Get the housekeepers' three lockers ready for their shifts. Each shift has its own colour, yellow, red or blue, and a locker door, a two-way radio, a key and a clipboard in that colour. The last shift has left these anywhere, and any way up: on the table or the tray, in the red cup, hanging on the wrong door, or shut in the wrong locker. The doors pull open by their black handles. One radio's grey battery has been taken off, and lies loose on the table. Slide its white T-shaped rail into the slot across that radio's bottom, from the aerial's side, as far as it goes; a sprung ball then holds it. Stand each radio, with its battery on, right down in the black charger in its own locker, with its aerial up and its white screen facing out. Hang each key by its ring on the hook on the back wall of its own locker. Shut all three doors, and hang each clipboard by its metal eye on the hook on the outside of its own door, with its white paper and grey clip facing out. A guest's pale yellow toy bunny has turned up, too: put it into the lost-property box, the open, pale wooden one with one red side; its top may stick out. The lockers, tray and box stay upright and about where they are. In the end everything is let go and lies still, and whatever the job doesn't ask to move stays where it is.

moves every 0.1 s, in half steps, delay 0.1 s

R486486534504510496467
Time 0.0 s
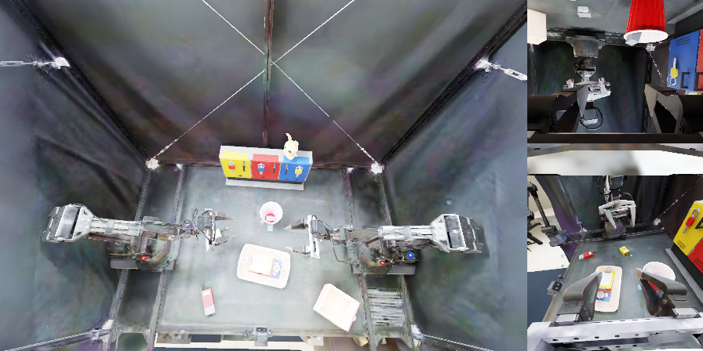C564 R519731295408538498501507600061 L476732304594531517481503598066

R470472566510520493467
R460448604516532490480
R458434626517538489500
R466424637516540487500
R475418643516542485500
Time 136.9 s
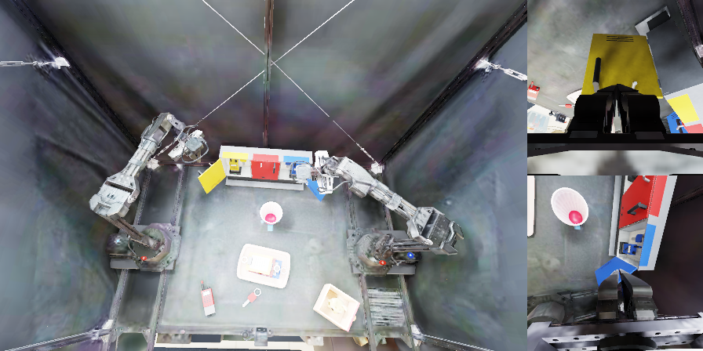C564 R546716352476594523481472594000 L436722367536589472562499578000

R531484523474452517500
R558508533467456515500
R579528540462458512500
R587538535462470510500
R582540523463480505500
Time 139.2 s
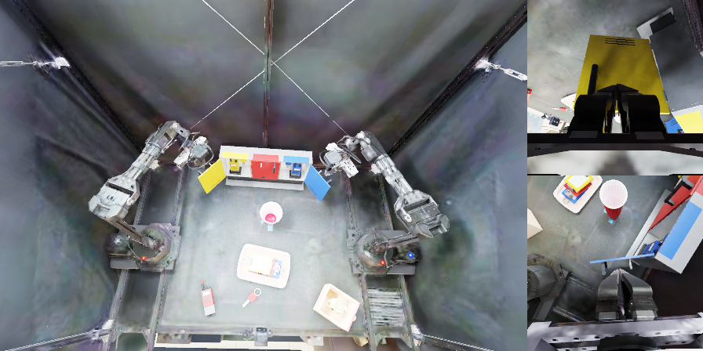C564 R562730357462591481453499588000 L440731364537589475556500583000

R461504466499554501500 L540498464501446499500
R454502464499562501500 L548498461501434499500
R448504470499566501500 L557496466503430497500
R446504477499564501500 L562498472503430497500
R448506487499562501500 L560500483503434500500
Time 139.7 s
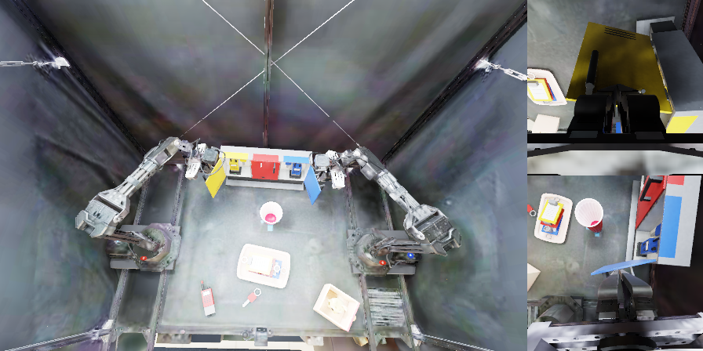C564 R551729352458591500501500600000 L450731358545589497506500600000

R451506493500558500500 L558500491503438500500
R455506500500556500500 L552500499504442499500
R456506504501554499500 L551498506506442500500
R457506514501554499500 L547498513506444500500
R456502521503554500500 L547498519506446500500
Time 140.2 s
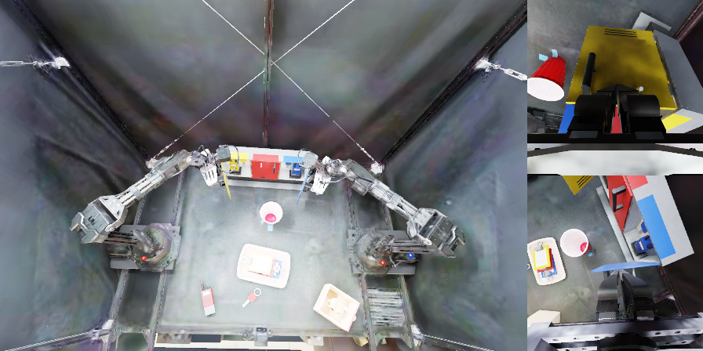C564 R542731353463591518547501588000 L461732359540590518456501590000

R457498531504556499500 L548496529506446500500
R460496536504558499500 L548494534506444500500
R463494545504562499500 L544494541507442501500
R467494549504566499500 L541494547507440501500
R474496554504566499500 L534492551507438501500
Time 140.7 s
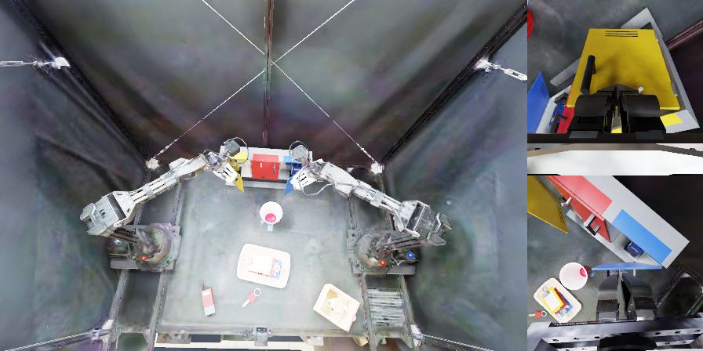C564 R534731361478592533584501554000 L469732365527590535419501559000

R480494556504566499500 L531492554507438501500
R491492554506556497500 L521492550506448503500
R495492547506548497500 L514492545506456503500
R500490531504528499500 L510490530504474501500
R503490517504512499500 L506490517506490500500
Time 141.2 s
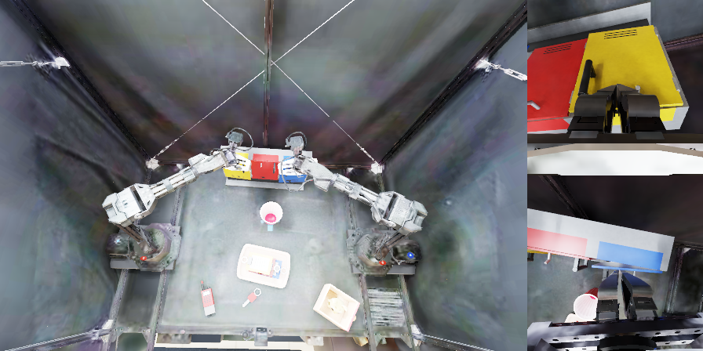C564 R532732370494592539599499515000 L472732374509590542403500523000

R501490510 L504490510
R503490509 L504490510
R501488507 L506490509
R503490509 L506490509
R503490506 L504492507
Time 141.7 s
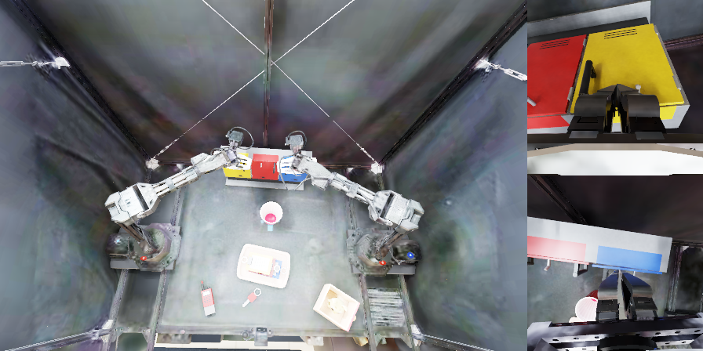C564 R532731371495591540599499514000 L473732375509590543403499522000

R500492503 L503494506
R500492503 L500496506
R501496501 L500496506
R501496501 L497496506
L497498506
L499498504
R501496501 L497498506
L497498506
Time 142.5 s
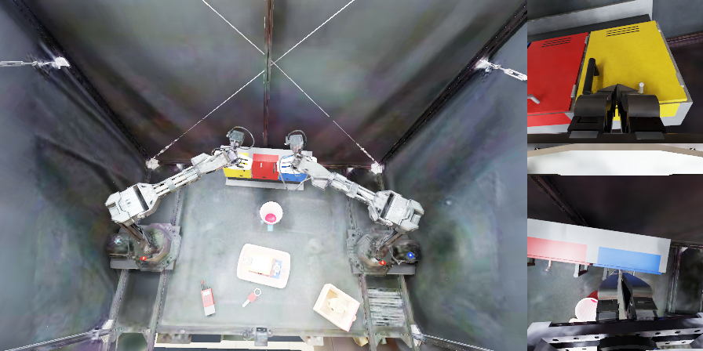C564 R532730371495591541599499514000 L473731375510589544403499523000

hold
hold
L497500503
hold
L496500504
hold
R501504499
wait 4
R501486493
R502474484
R500464480
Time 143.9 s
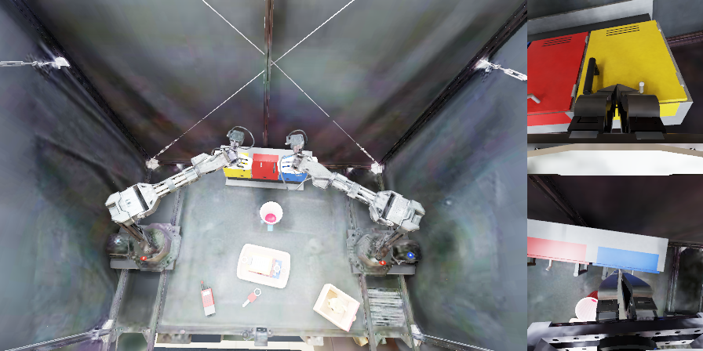C564 R533729370496591541599498513000 L474731375510589544403499523000

R497460477
R489468469 L497486494
R485474462500498503500 L493472487
R472494443496502504500 L494460480
R465512430494506506500 L497452475
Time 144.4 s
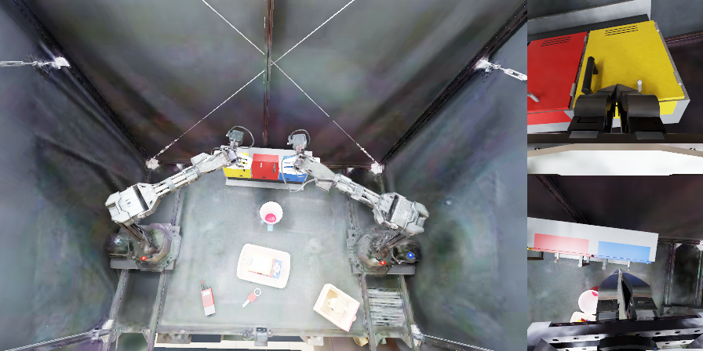C564 R531724363495591540600501510000 L472728375508589545402498521000

R454534405491510506500 L510450468499508499500
R447550384489514506500 L524458456497514497500
R444562367484516504540 L550474448494520497500
R446570360483516500540 L574484441494522497500
R447576355482518498540 L599498436494524497500
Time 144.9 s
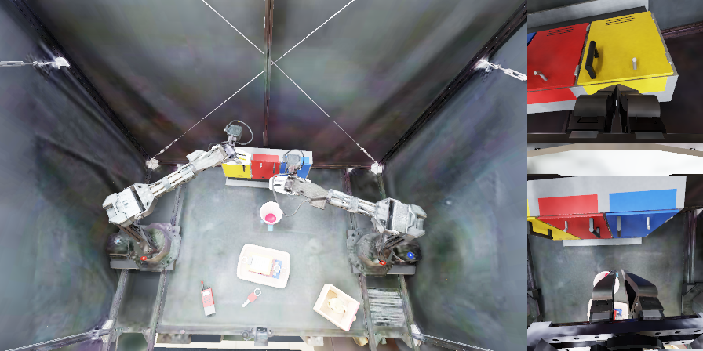C564 R520733338494594533599509493037 L477720373513588545403501526000

R450576353482520498522 L616514433493524499500
R453574353483522497509 L625520433493522499530
R453572353484522498500 L625526436494518500530
R453566353484524498500 L621530440497518503521
R452564351483524500500 L619532444500518503500
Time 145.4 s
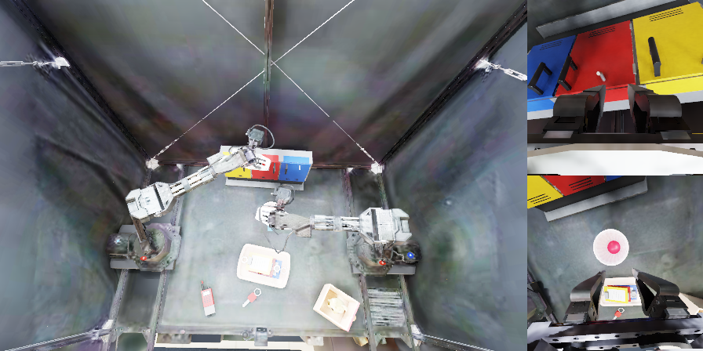C564 R511746310498597523596509473053 L498723369518588544406502534029

R454564351484524498500 L596542461501518504500
R456562350486524500500 L574546475500518506500
R457562348484526501500 L550548482499514504500
R457560348484526501500 L537546480497510503500
R459560350482528501500 L536554473496510501500
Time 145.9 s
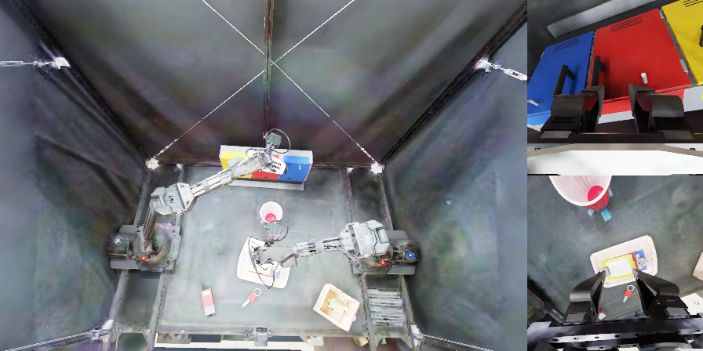C564 R501759278499599513586507450053 L508728372518587546408499538029

R461562350482528501500 L534558475496510501500
R460560354482528501500 L531558469494510503500
R500500500500500500500 L500500500500500500500
R500500500500500500500 L500500500
R494494508499506501500 L501506496
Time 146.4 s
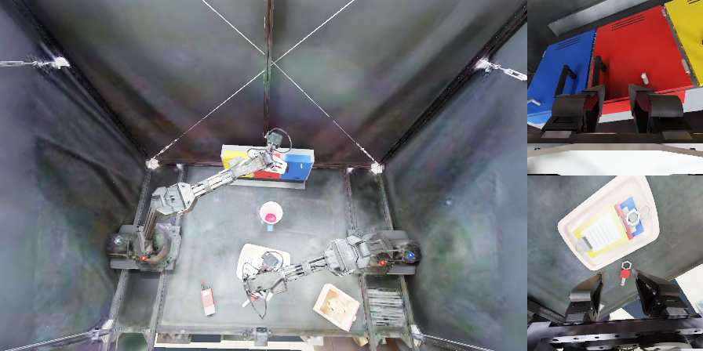C564 R495767261499600506578504438053 L510729373520586547408500539028

R496504487 L501506496
R502504484 L501506496
R502504484 L501506496
R503504486 L501506496
R496514462497502500500 L500502494
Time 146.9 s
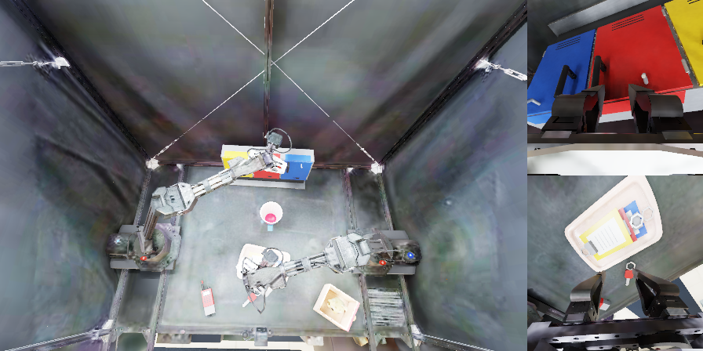C564 R495767261499600505577504436053 L510728373520586547408500539028

R489520441494506500500 L499498493
R485532414490510501500 L497494489
R485536402489512500500 L496490487
R491540419490510501500 L496482484
R493544442493506501500 L494476480
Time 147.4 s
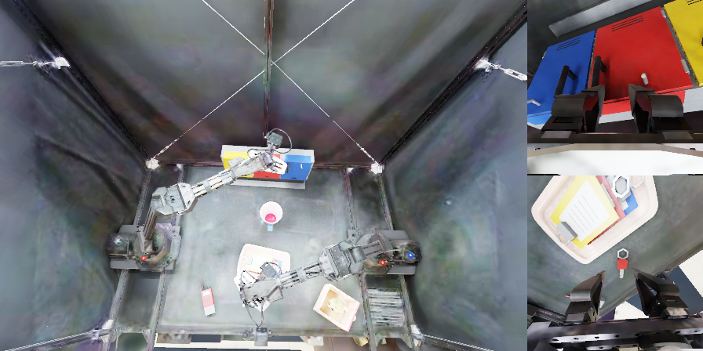C564 R492774245498600499571500429053 L509728372520586547408500539029

R496528470 L503480472497506503500
R497512489 L513484462494510503500
L522494453493514504500
L530508442491516506500
L527510442491514506500
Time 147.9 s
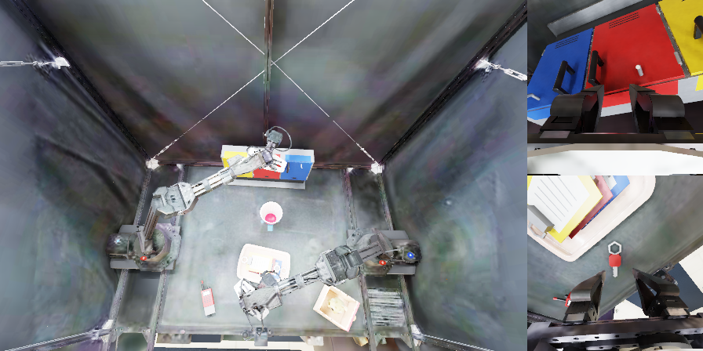C564 R491778241498600497570500429053 L509726373518587546409498540030

L526508446493512504500
L523504449494512503500
L523504449494512500500
L522506448494510500500
L520504449496510501500
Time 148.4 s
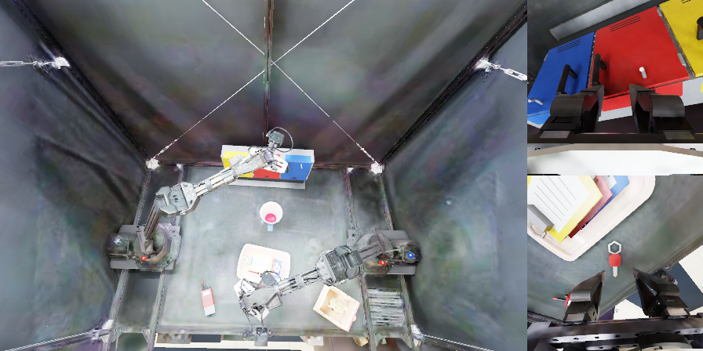C564 R491778241497600497570500429053 L511727370519588544410498543030

L514504458496508501500
L506502475
L499498490
L496494499
L496492501
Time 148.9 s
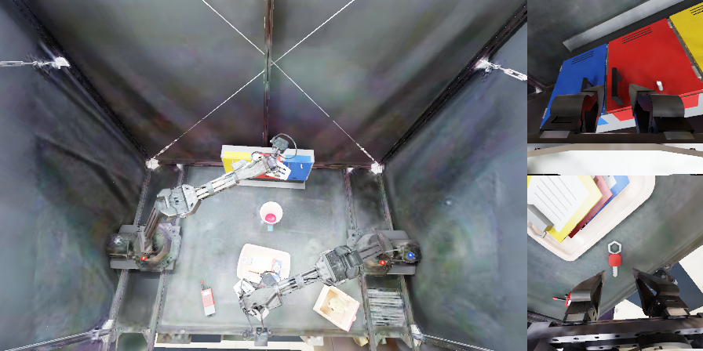C564 R491778241497600497570500429053 L513728365519589541411498546030

L499490501
L500492500
L500494500
hold
hold
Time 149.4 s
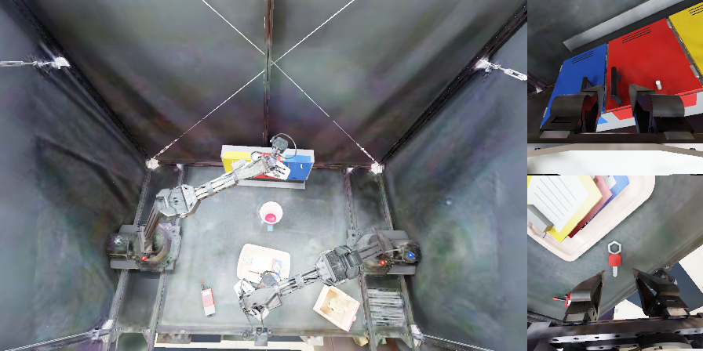C564 R491778241498600497570500429053 L512727365520589541411498546030

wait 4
R499516507 L506516509501496499500
R498530513501502499500 L510530516503494500500
R500532514 L508534517503494500500
R503536517 L507542516500494503500
R501534516 L506546514499494504500
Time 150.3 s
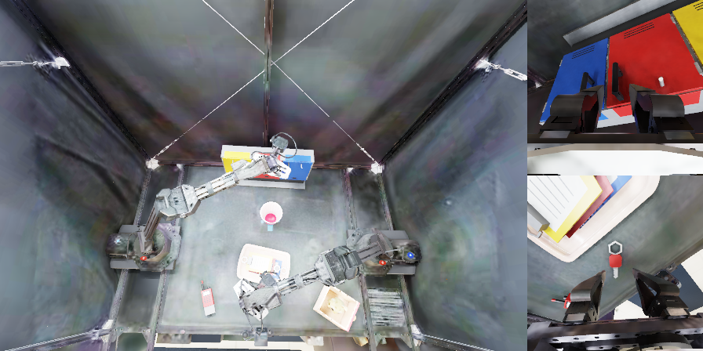C564 R490781241497600497570500429053 L514728367521587544410500544030

R503534514 L504546516499494504500
R504530513 L504538516
R504526513 L501534516
R504524513 L501536516
R503524511 L500536517
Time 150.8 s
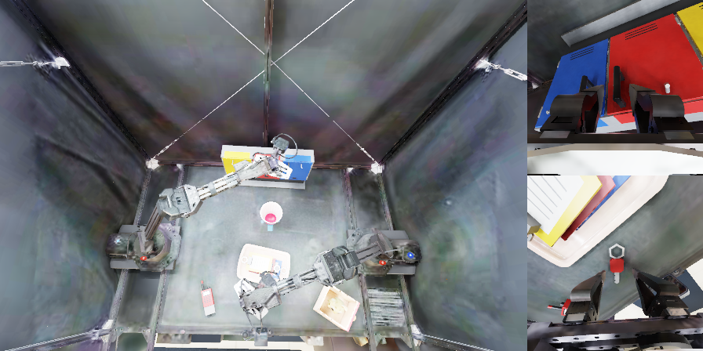C564 R490786241497600497570500428053 L515731368521587544410500543030

R504528513 L500540517
R504522513 L500538511
R504516513 L499534510
R504512513 L496530510499496504500
R504510513 L497530508
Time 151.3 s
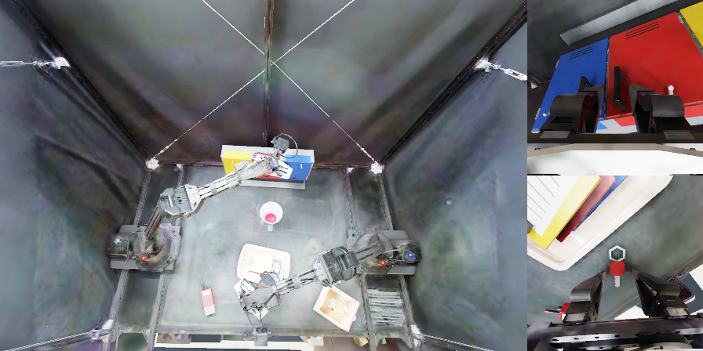C564 R490788241497600497570500428053 L515733369521587544410500543030

R503508511 L499528507
R503508511 L497522506
R503508509 L497512506
R501506510 L499506501
R503506509
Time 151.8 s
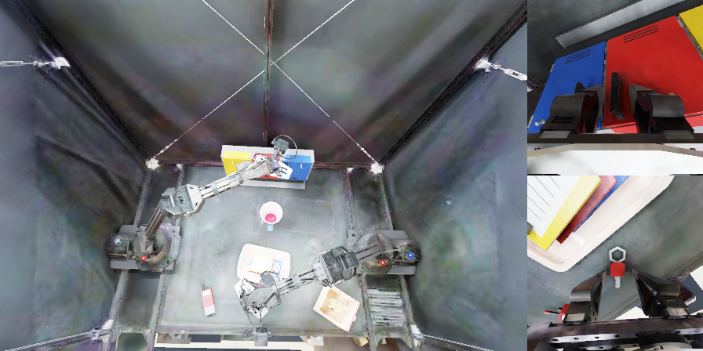C564 R491788242497600497570500428053 L515736370519588544409499541030

R501504507
R501506507
R500504506
R500504506
R501504507
R501504507
R500504506
R501504507
R501506507
R501504507
R501504507501502499460 L500500500500500500476
R501506507501502499460 L500500500500500500476
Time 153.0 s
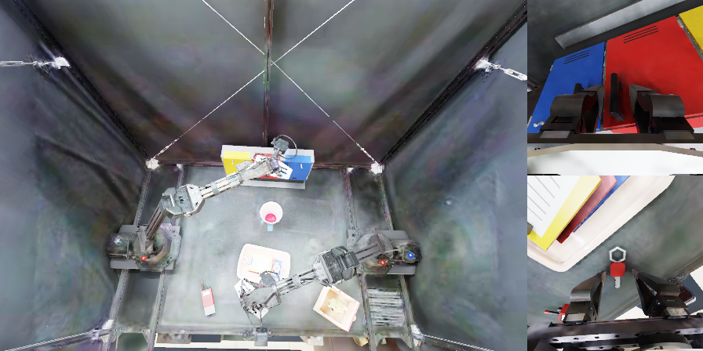C564 R490788243497600498569500428033 L515736370519588544409499541014

R503504503500502500462 L500500500500500500488
R503504494500500500474
R503502494500500500474
R503504494500500497474
R503504494
R504504496
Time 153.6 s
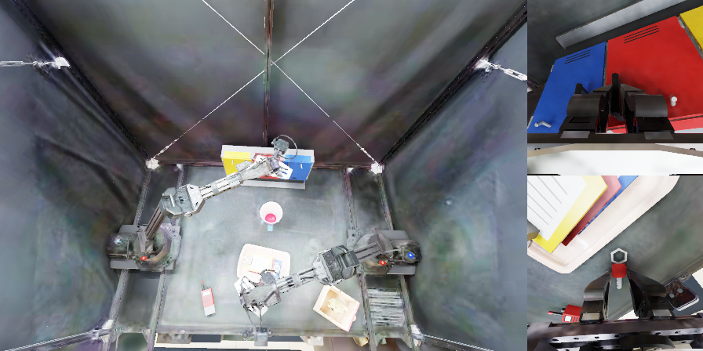C564 R490788243497600498569500428027 L515736370519588544409499541009

R503504494
R501504496
R504504496
R501504496
R503504494
R501504496
R503504494
R501504496
R501504496
R503504494
R503504494
R501504496
R503504494
R503504494
R501504496
R503504494
R501504496
R503504494
R501504496
R501476496 L496500487500510500500
R503448494 L492500474500520500500
R501424496501498501490 L482500462499530501500
R489398494499498507490 L478500452499536501500
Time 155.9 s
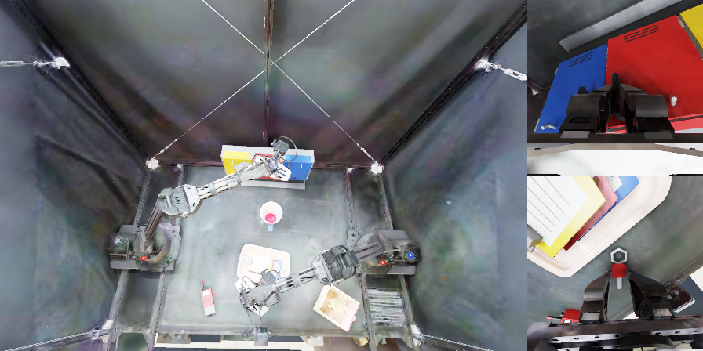C564 R493785245503600500569498428028 L514736366524588542416498553009

R484390518507494513490 L459500442497546500500
R486394542517492514490 L447500435497554500500
R485404573528488514490 L434502439496558499491
R488414590534484514490 L425500450496558499491
R489420600538482510490 L421498463494554497504
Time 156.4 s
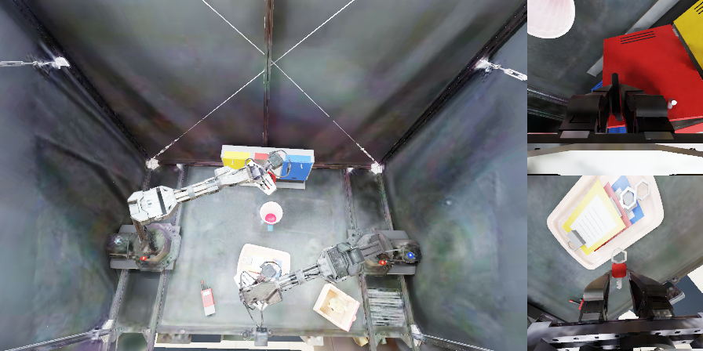C564 R492770260498598519575514435028 L503736353539588527450496586009

R492424603540482509490 L418498474494550497500
R496426605541484505490 L421500488493546499490
R495424603541482505490 L424500497494544497491
R496424605541482499490 L425500509494544497504
R496426605542482497490 L425500518493544499500
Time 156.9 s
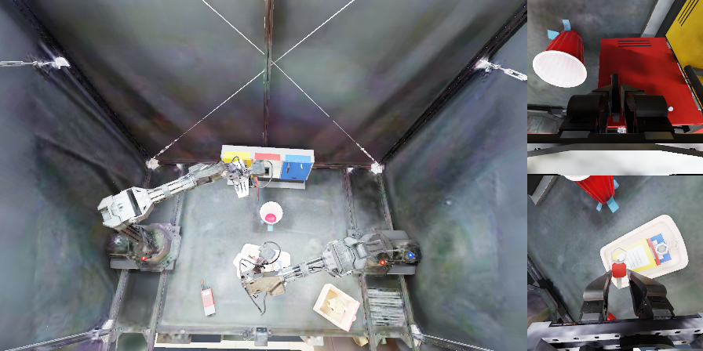C564 R492760285496588548583530453028 L486736349546589508491496600009

R498428606542484495490 L428498529493542499490
R498428606542486492490 L430498535493544499491
R502430607541488488490 L440498542496538499504
R503432609541488485490 L452498542496530499500
R506436609541490482490 L470498535494526497490
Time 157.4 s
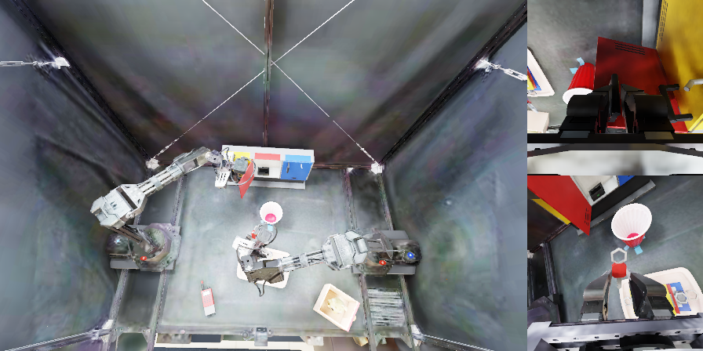C564 R493751308500571571591530470028 L473736355545589493523496597009

R508438610541492482490 L479498530494524497491
R512444609540496478490 L487500521494512500504
R515452609538500476490 L491498514
R520464609537502475490 L497498508
R523470609536504473490 L499498507497498497490
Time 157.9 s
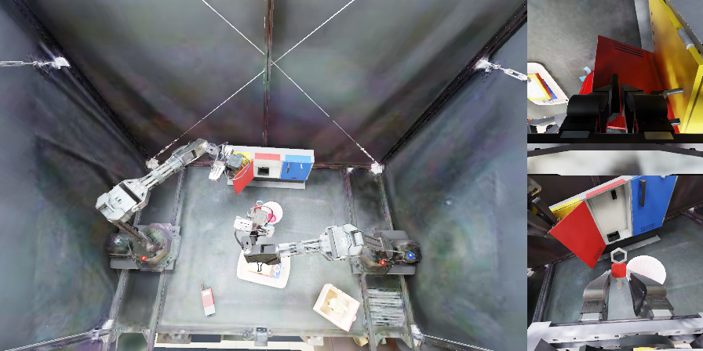C564 R497742336512544589597516480028 L471736358544589487534498594009

R529474609536508473490 L499498507
R532478606534510475490 L499498507497498497504
R537482604531510478490 L499498507496498499514
R542484602530512479490 L499500504499498499513
R543486595527512482490 L503500503501498499509
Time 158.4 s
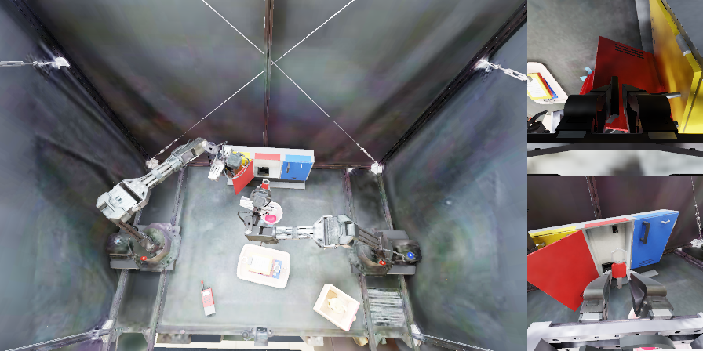C564 R507740360526519595596501473028 L469736360544589486532499595021

R546490589526512483490 L511498494
R531490571517506492490 L506490492
R512486552510502499490 L501482493
R496486524506498503490 L493466499
R490484504 L486454503
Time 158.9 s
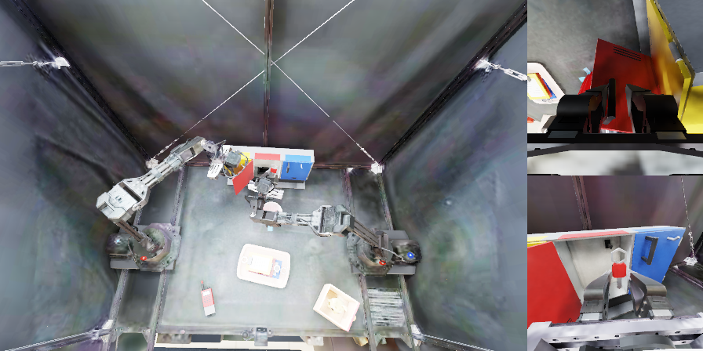C564 R513741373533509594595496468028 L468734359543589485533500594022

R487484496503496506490 L479442507
R489484494503496506490 L473434510
R489484494 L480448508
R489484494 L490468504
R490486493 L496484501
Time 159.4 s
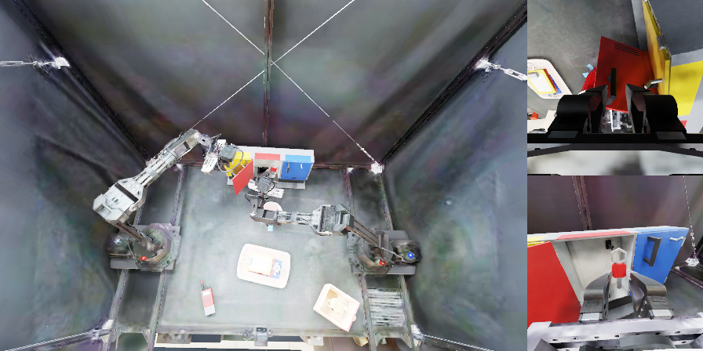C564 R513741374532508594595496468028 L465727361543589485533500594022

R492484494 L499488499
R493486496 L500488500
R493488496 L500488500
R497490497 L500490500
R499492499 L500494500
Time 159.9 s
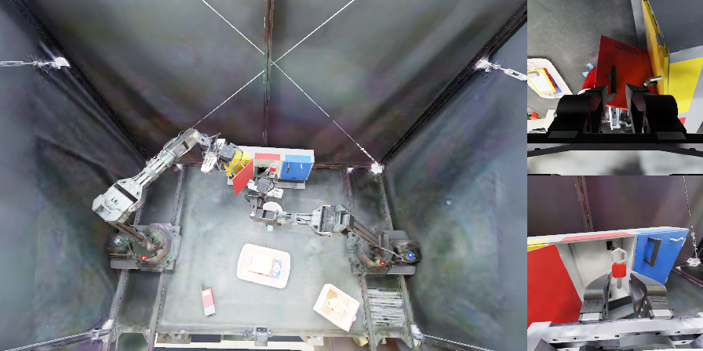C564 R512740373531508595595498469028 L465725361544589486533499595022

R500496500
hold
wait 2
R501500510499502499490 L501474499
R500498520 L501448496
R501502527500502497490 L507454476494490506500
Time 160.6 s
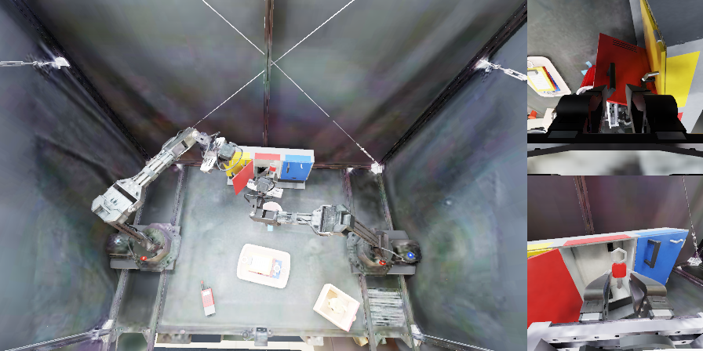C564 R511738374530508595595500470027 L465720361544589487530499595022

R505508534500504494490 L513472453490482510500
R510510538500506494490 L523492435489480511500
R510516535499504493490 L526500427489480511500
R508518531499502493490 L522514425486476514540
R507518530500502494490 L519524425484474515540
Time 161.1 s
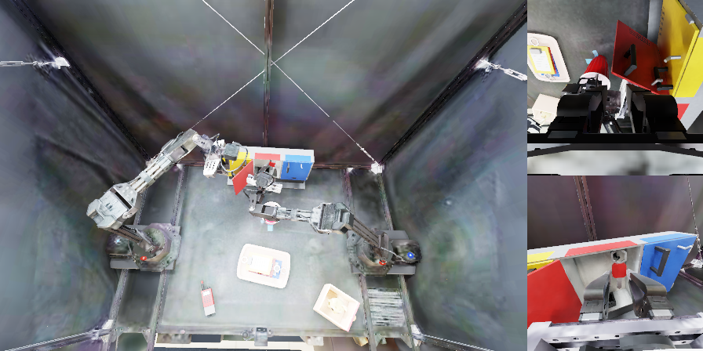C564 R511737379531508595595500469027 L468717350541590488512508599036

R507518530499502496490 L520530415486470517528
R505518528497502494490 L520536404484468518509
R508516531497502494490 L519548388481462521500
R512514535500504494490 L516560377479456524500
R514512534500504494490 L511570371480454528500
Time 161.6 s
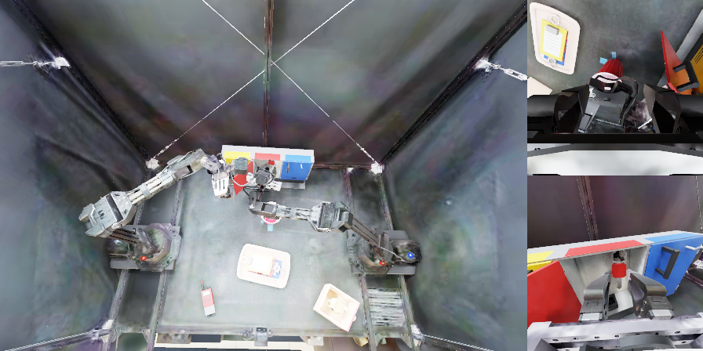C564 R510738381530508595595499470027 L473723330533593486477522595064

R517510531500506494490 L504576370481454530500
R515508530500504494490 L495580370486454528500
R515510530500504494490 L490582373486454528500
R515512530500504494490 L480584374490454527500
R515516530500504494490 L473588375491454528500
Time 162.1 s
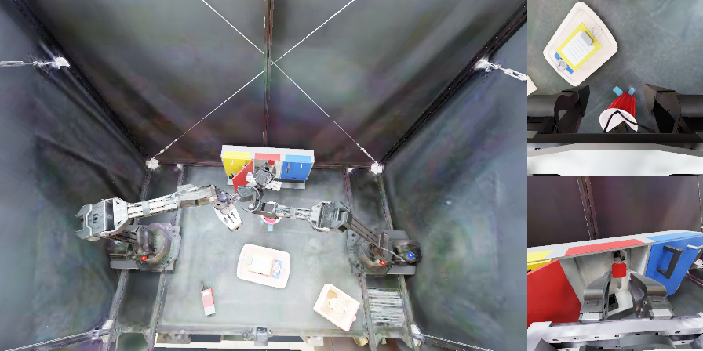C564 R510738381531508595595499469028 L474738302521596484436526572064

R515518530500504494490 L464588378493454527500
R514520528500504494490 L456588384496454527500
R514522523501504496490 L447590386497452525500
R511526517500504494490 L440588391498454524500
R506526509 L434584396500454523500
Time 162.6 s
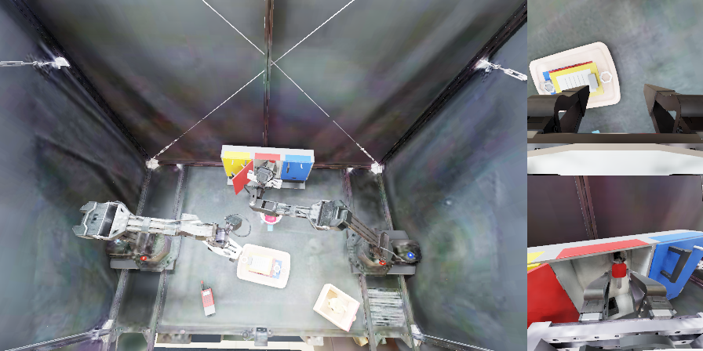C564 R512739384531507595595499469027 L465755273511598484406516531064

R506522509 L429584402500452523500
R507518507 L423582408500452523500
R507516507 L423580413501452521500
R508516509 L421572420500452520500
R507516507 L424566426498454518500
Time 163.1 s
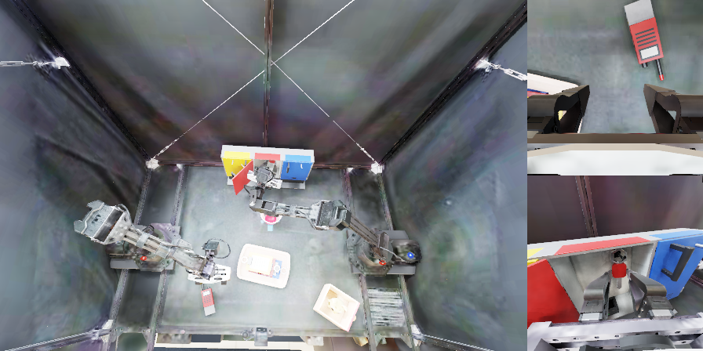C564 R511740384531507595595498469027 L453766253507598483401506491064

R507514507 L437564444500464514500
R506508506 L449568460501476513500
R503506503 L466552483504488510500
L473536498506498509500
L477526508507502507500
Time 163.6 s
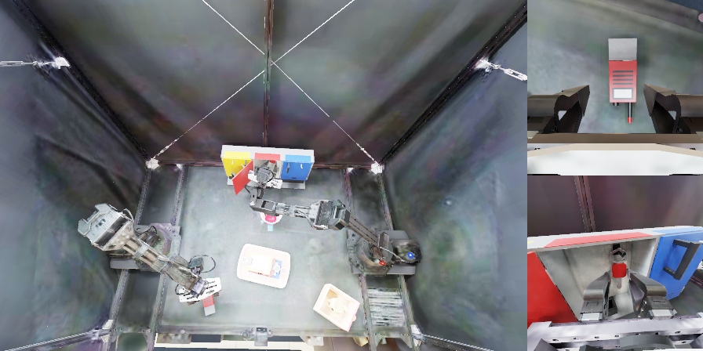C564 R512742385532507594595497468027 L446773243507598481404501471064

L480524508507502507500
L480522508504504507500
L479524510507504507500
L484518507506504506500
L489510503
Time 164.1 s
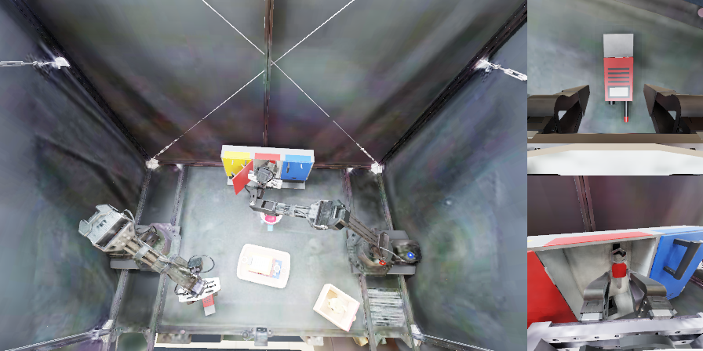C564 R512742385532507594595497468027 L444776244505598483404500472064

L494504503
L497504503
hold
hold
hold
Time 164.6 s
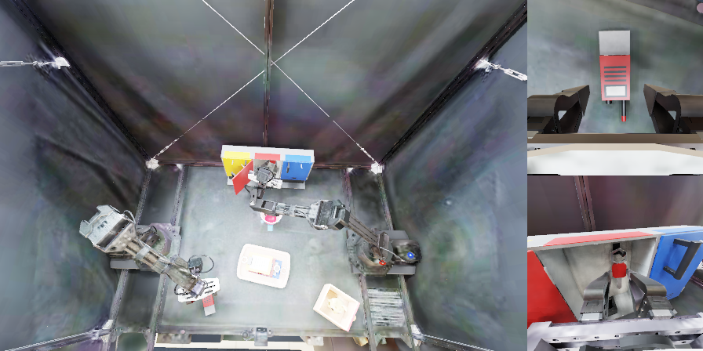C564 R512742385533507594595497468027 L444777245504599484404499472064

hold
L500518497
L503530494
L503534492
L501530490
L501526493
L500520494
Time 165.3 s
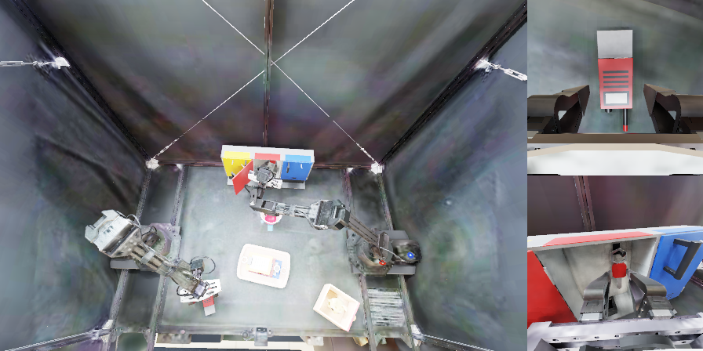C564 R512742385533507594595497468027 L444783244504599484404499473064

L499518496
L499512496
L499512496
L500514494
L500514494
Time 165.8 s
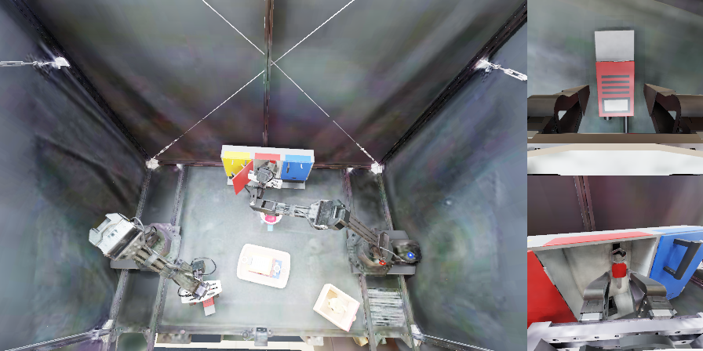C564 R512742385533507594595497468027 L444786243504599484404499473064

L500508497
hold
hold
hold
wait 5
R500500500500500500514 L499500499500500500460
